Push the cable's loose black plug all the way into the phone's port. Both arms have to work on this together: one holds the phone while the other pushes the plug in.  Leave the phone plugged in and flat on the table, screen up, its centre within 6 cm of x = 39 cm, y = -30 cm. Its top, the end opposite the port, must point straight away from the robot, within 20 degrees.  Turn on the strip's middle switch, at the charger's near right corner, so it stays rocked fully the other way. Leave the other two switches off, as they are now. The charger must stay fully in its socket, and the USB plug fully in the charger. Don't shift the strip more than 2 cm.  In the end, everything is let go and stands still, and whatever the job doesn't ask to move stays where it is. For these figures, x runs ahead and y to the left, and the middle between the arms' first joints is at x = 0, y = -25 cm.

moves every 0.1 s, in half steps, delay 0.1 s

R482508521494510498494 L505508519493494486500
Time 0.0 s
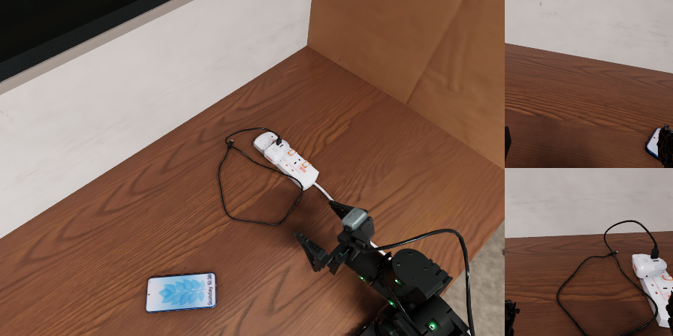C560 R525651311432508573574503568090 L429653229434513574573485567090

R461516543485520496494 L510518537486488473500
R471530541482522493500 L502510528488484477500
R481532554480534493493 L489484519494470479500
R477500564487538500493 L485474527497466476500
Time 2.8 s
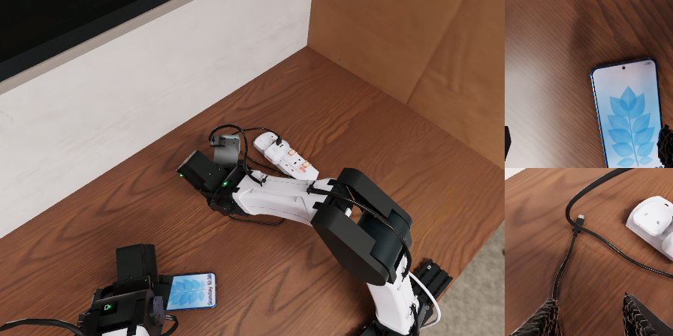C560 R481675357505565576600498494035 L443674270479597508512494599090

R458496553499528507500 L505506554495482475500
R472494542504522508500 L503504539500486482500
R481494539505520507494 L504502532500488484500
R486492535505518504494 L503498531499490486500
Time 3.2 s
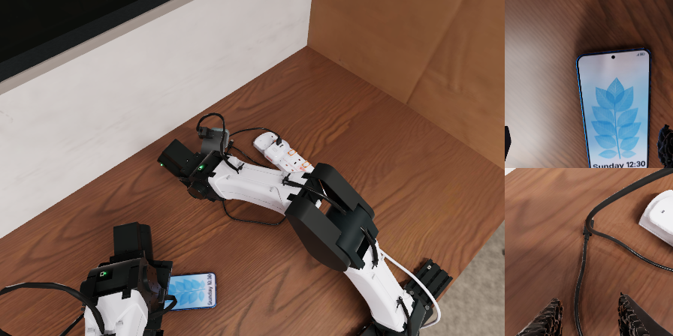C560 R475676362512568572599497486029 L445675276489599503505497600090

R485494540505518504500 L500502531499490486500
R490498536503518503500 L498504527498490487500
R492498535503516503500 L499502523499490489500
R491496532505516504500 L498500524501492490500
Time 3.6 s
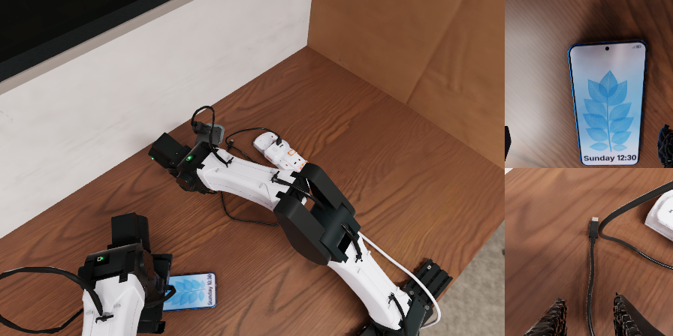C560 R472677365516570569598496481027 L446676279496600500502500600090

R493494530505514504500 L498500524499492492500
R493496530506514502500 L496502523499492492500
R495498527506512502500 L496502520500492494500
R499498523506510502500 L496500515501494496500
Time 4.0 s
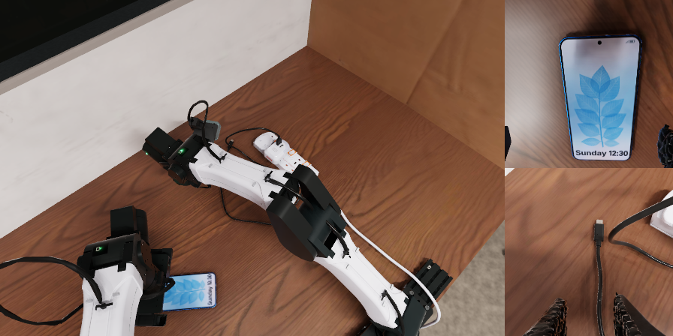C560 R470677367519571568597496477027 L446677281500600498500502600090

R505496519507508501500 L494498513501494498500
R506494518507508501500 L493498512
R506494518507506501500 L491498511
R506494518507506501500 L492500509
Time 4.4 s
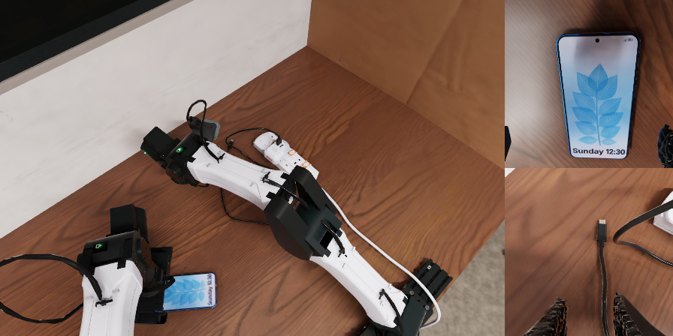C560 R470677367519571568597497476027 L446677282500600498499502600090

R507496514506506500500 L495500506
R504496511504504501500 L496500505
R502498504
hold
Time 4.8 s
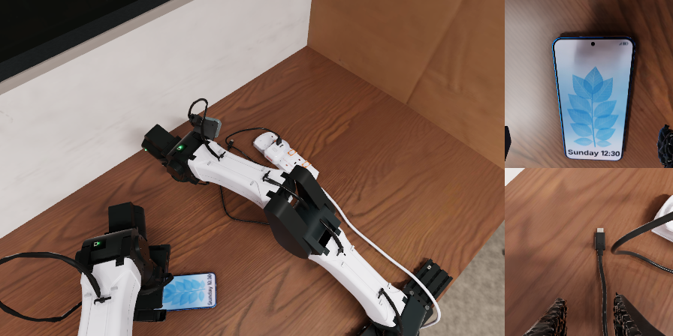C560 R471677369521570569597497474027 L446677283500600499498501600090

hold
hold
R505522519497500500500 L503514500
R512544539496502502500 L504526501501498498500
R514558546492502501500 L507534498
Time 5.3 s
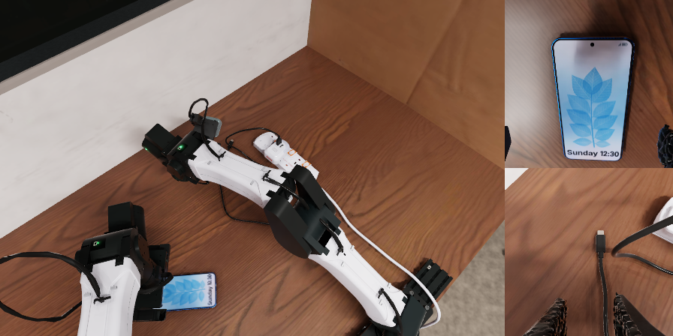C560 R471678372521569570596499472027 L445677284500600500497500600090

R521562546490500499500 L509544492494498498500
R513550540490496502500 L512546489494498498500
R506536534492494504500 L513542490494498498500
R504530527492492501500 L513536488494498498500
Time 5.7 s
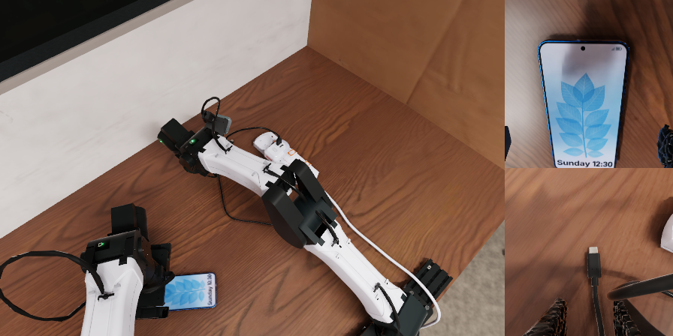C560 R477687380523571567595498469027 L445681284501600500495500600090

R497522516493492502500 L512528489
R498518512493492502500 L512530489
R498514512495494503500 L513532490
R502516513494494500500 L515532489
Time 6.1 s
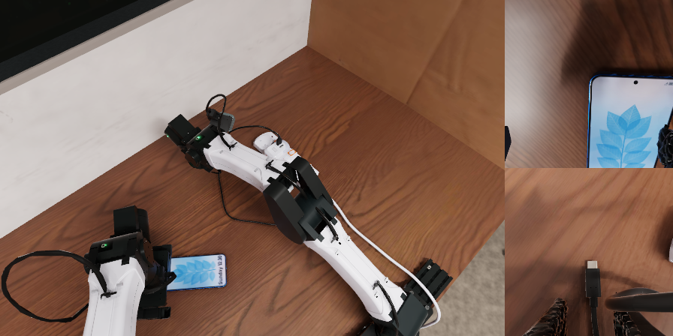C560 R478689383522571566595498470027 L445684285501600501494500600090

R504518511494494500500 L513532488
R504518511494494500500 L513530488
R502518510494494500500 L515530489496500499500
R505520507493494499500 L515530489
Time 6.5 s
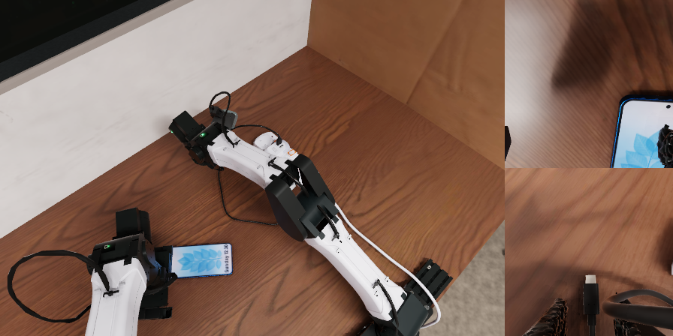C560 R479690386522571567595499469027 L445686285501600500493500600090

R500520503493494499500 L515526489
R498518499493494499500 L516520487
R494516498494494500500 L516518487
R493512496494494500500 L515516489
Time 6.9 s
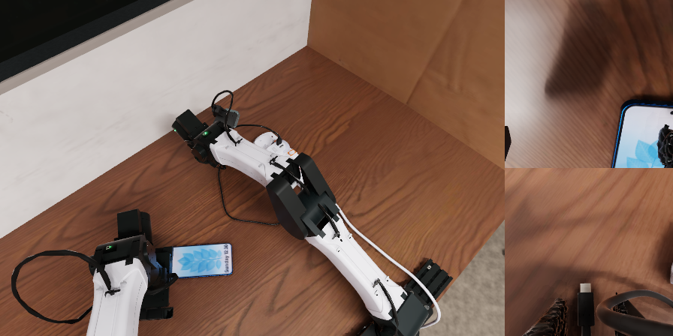C560 R480691387523572566595498470027 L446688284501600500492501600090

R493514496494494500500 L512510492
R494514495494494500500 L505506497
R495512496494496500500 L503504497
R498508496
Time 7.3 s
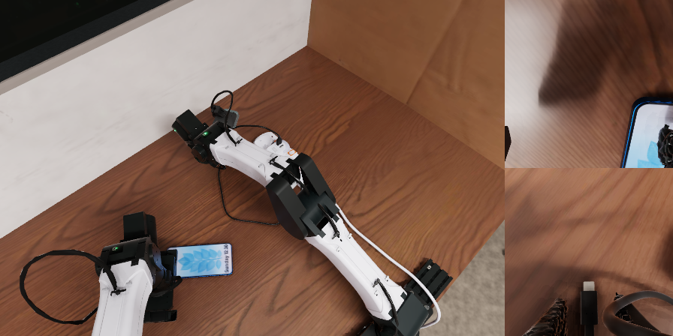C560 R480691387521572566596498471027 L447689283501600498493502600090

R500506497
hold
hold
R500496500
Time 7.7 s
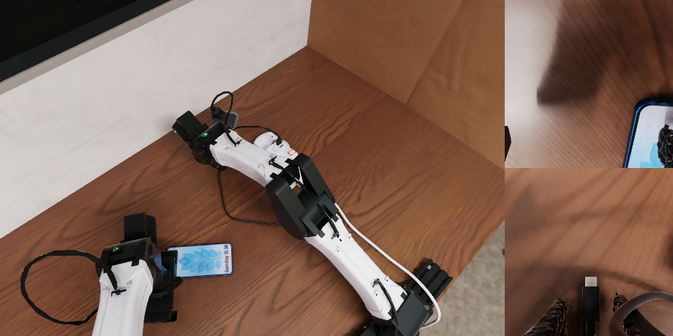C560 R480693386521574565596498472027 L447690283501600498493502600090

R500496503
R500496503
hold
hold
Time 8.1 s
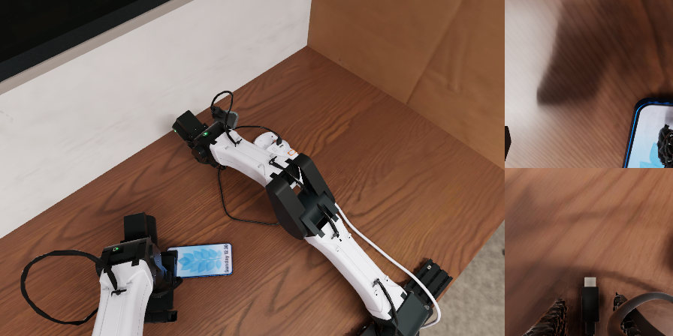C560 R480693386521574565596498472027 L447690283501600498493502600090

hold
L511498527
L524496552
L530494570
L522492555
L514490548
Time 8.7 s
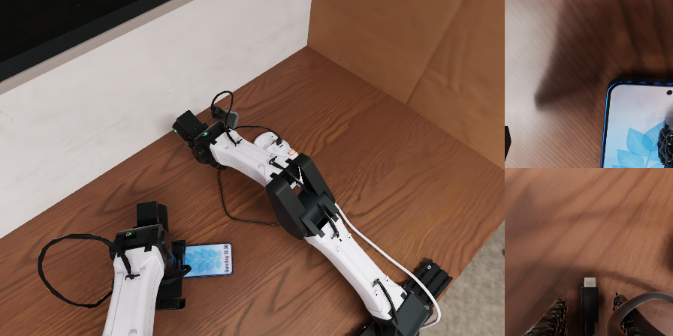C560 R480693386521574565596498472027 L452690290502600497495503600090

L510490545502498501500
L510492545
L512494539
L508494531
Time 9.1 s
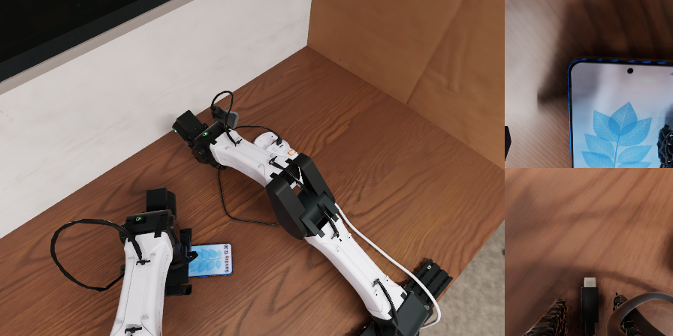C560 R480693386521574565596498472027 L454690296501600497495503600090

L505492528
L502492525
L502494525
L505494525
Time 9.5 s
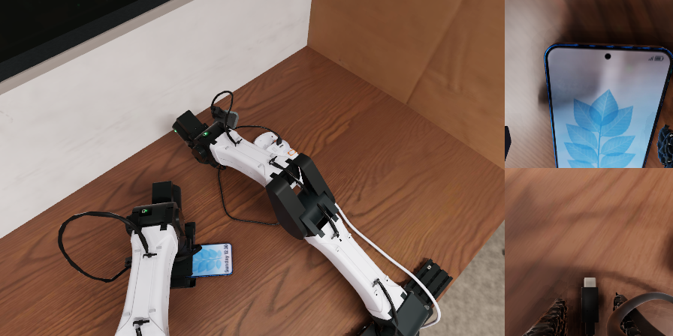C560 R480693386521574565596498472027 L456690299501600497495503600090

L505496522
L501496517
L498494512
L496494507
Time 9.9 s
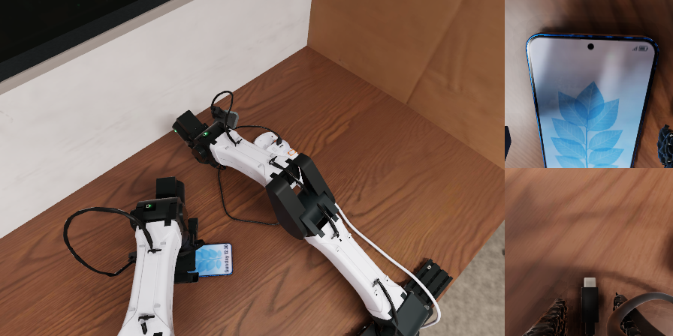C560 R480693386521574565596498472027 L457690301501600497495503600090

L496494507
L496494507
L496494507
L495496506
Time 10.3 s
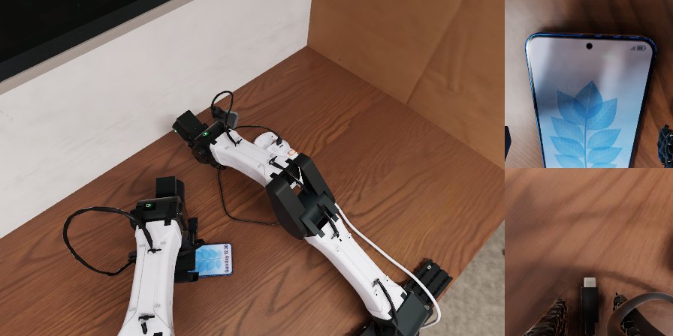C560 R480693386521574565596498472027 L457689302501600498494502600090

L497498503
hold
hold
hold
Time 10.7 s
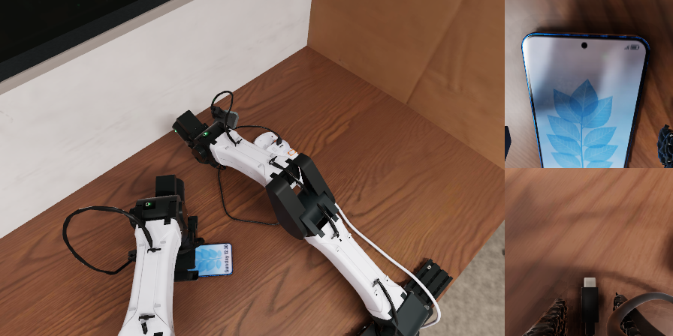C560 R480693386521574565596498472027 L457689302501600498494502600090

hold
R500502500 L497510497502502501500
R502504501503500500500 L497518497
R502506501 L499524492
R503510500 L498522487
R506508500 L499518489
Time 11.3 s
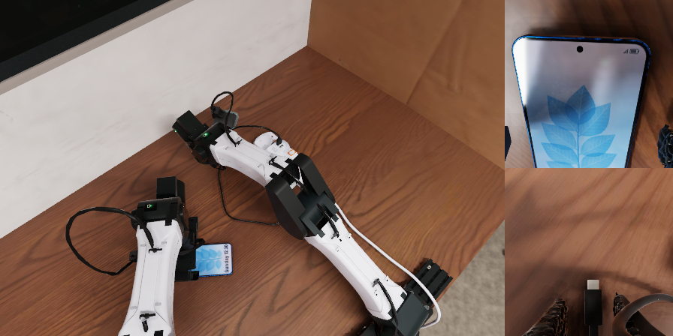C560 R479693387520573565596499472027 L456691302501600499494501600090

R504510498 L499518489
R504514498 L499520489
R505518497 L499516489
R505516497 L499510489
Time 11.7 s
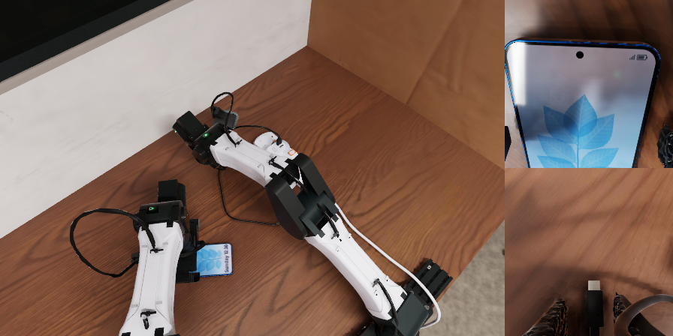C560 R479693387520573566596499472027 L456694302501600499494501600090

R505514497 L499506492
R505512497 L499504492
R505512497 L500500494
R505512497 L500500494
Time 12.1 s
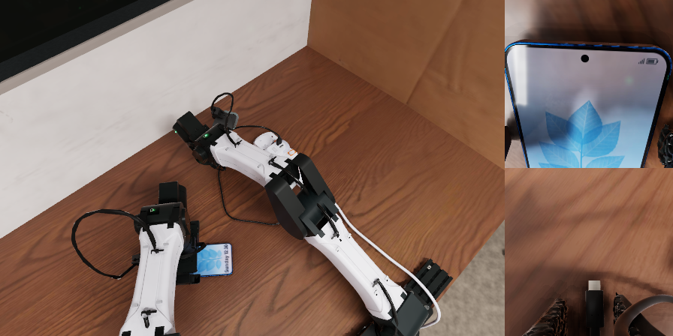C560 R479693387520573566596499472027 L457695302501600498494502600090

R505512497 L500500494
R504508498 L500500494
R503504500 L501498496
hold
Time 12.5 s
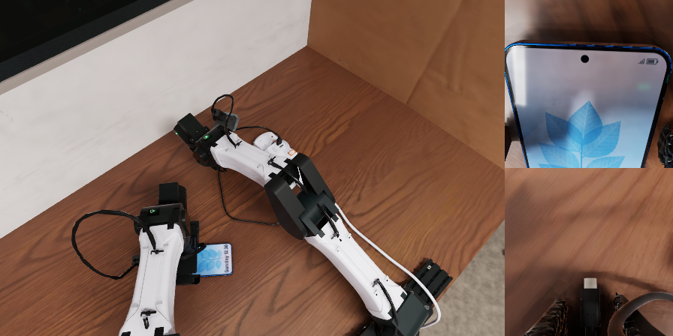C560 R480695387521573565596498472027 L456695302501600499495501600090

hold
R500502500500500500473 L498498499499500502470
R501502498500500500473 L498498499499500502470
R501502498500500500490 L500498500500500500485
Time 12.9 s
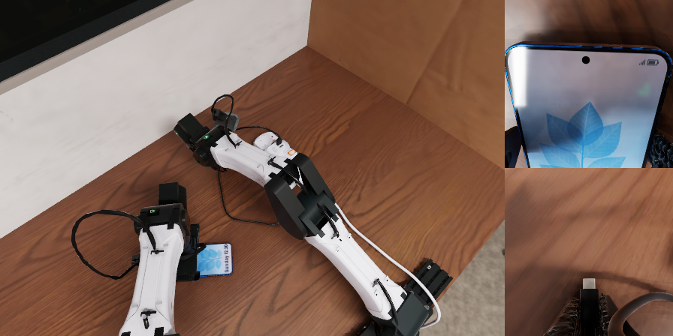C560 R480695387521572566596498472011 L456695301501600499495501600076

R501502498500500500490 L500500500500500500485
R500502497497500500490 L500500500500500500485
hold
hold
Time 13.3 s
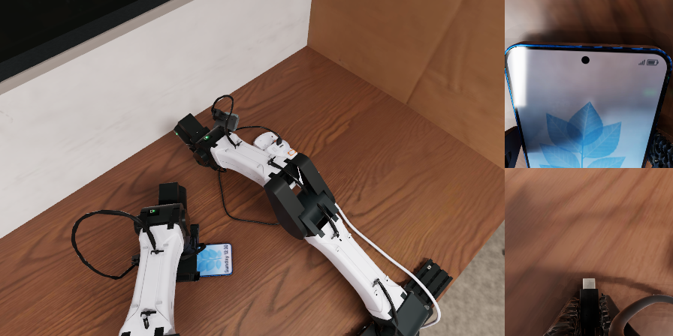C560 R480695387521572566596498472010 L456695301500600499495501600076

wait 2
R492474485 L500486503500504500490
R485446474502500501490 L500474506500508500490
R477422465 L501462511503512500490
R472422477508500506490 L501466527510510501490
R468414470514492512490 L500474531511524499490
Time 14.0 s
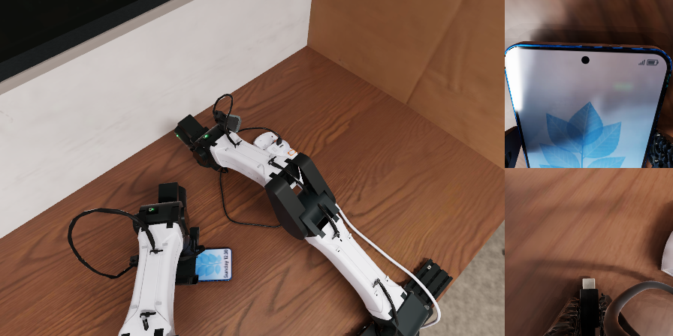C560 R483694382526575561595490471010 L456692299500600495499505600076

R470404461517486514490 L502480528508538499490
R480402446514476512490 L504482529508548499490
R481406442511468509490 L504488529508554499490
R485424430508462506490 L507494526507558498490
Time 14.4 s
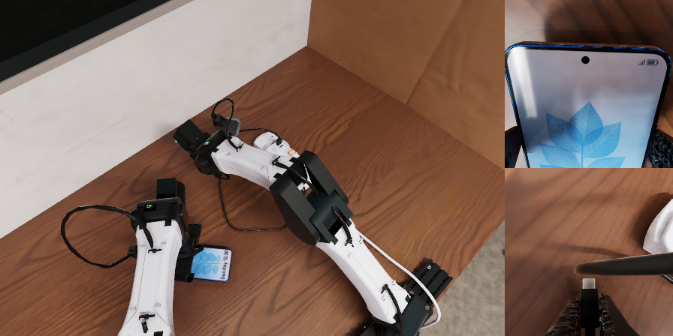C560 R482687376518573566598496478010 L456690301500600496518504598076

R490438419505458504490 L508496525507560498490
R492446410503456503490 L509496526507558498490
R491446409503454503490 L508494528507554498490
R488448424505460504490 L508494528507544498490
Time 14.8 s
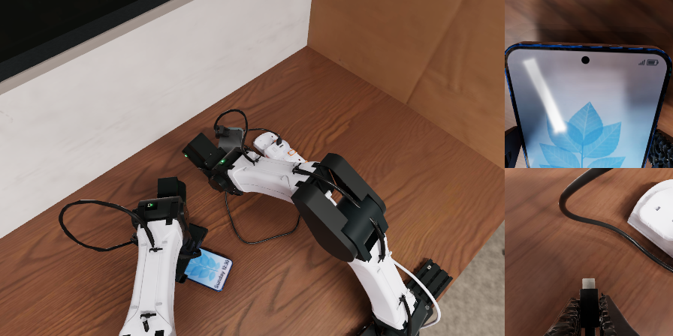C560 R485683362505573568600496498010 L456691301499600496544504590076

R488448424505460504490 L508494525507542498490
R492450420506460505490 L508496525507542498490
R492452420505460504490 L508496525507540498490
R491452417505460507490 L508500525507540498490
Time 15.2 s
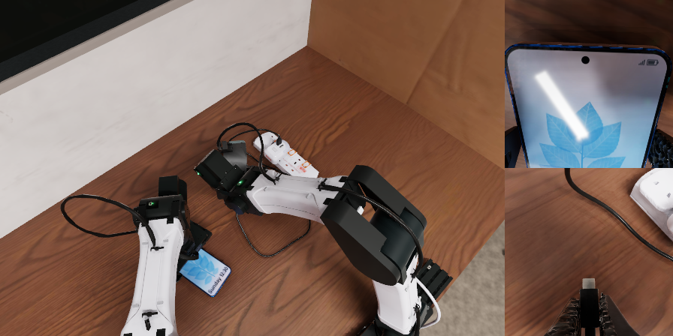C560 R487680350493574567599496516010 L457691302499600496560504580076

R491456414505458507490 L508502525507538498490
R491462417505460507490 L508502528507536498490
R491466417505464507490 L508510528507524498490
R494472414505468507490 L508518528508516499490
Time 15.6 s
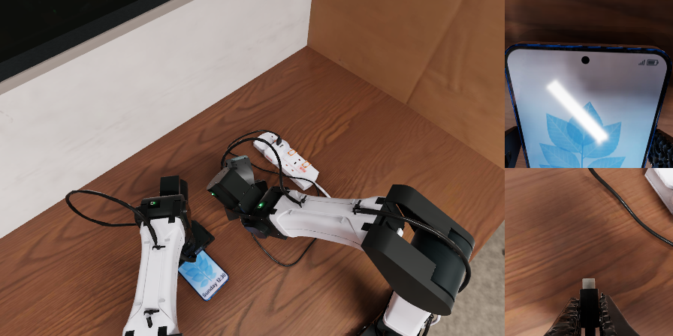C560 R489678338481574564594496533010 L457692303499600495573504569076

R495476410505470507490 L508522525508508499490
R495478410506472508490 L509518521507504498490
R497482411505476509490 L508516509
R499486411505478509490 L508512509
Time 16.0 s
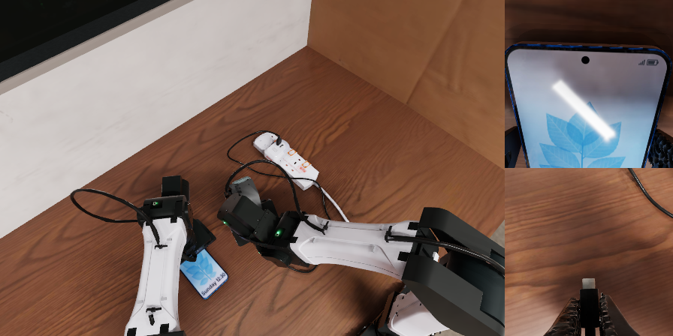C560 R491678325473574561590496544010 L457694304499600497574502567076

R496484439505486509490 L508512509
R498484441505488509490 L508512509
R501486433505488509490 L508512509
R506490419505486509490 L508510506
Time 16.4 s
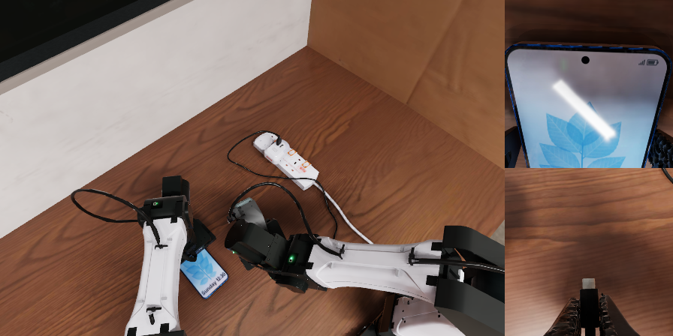C560 R492680311467575557584496555010 L457695305499600498574502567076

R502484444507492511490 L506506505
R504488446505494509490 L506502505
R507492436505492509490 L505502504
R510496420505490509490
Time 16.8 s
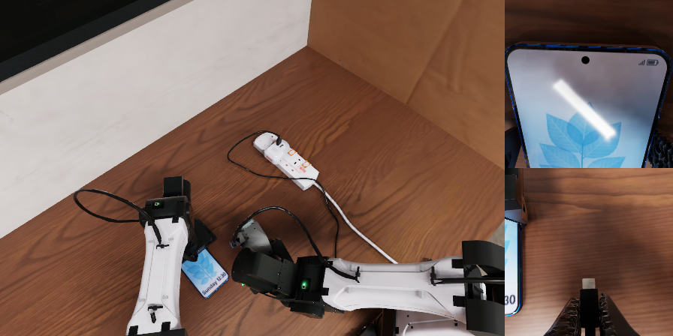C560 R494681300461574554579496561010 L457695305499600498575502567076

R508494447504494508490
R497500451504498508490
R488508443504498508490
R484518429504496508490
